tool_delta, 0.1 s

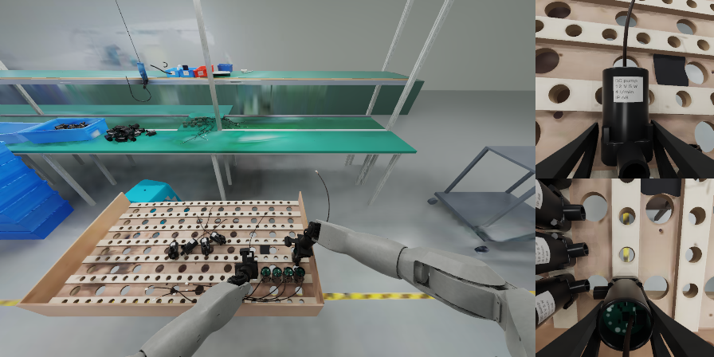R 156 855 432, -31 95 -1, -1 1 100, 44. L -90 895 391, 8 73 68, 99 -13 2, 57. Base. Camera 927, 0 64 77, 100 0 0

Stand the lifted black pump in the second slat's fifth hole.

R500500500500500500491 L500500500500500500499 B500500500
